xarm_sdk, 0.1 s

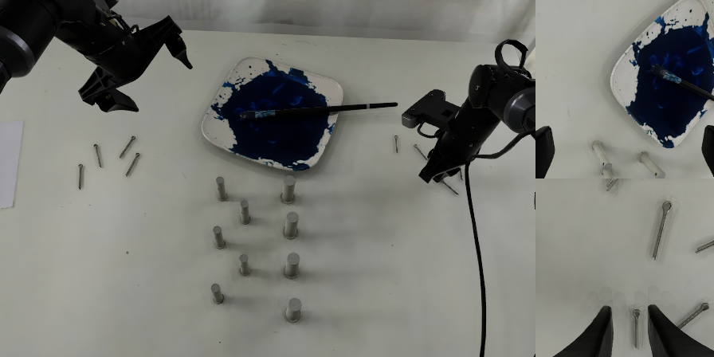R 412 -316 35, 0 -1 -100, 66 -75 1, 23. L 456 165 201, 28 -33 -90, 45 -79 42, 99. Camera 4 0 716, 49 -1 -87, 2 -100 2
right.set_servo_cartesian([412.0, -315.6, 34.8, 179.6, 0.4, 41.6])
right.set_gripper_position(199)
left.set_servo_cartesian([455.5, 165.3, 200.6, 154.8, -4.3, 31.7])
left.set_gripper_position(844)

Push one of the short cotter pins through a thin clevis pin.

right.set_servo_cartesian([409.9, -322.3, 28.8, 179.1, 0.2, 41.7])
right.set_gripper_position(196)
left.set_servo_cartesian([455.5, 165.2, 200.5, 154.9, -4.4, 31.7])
left.set_gripper_position(849)
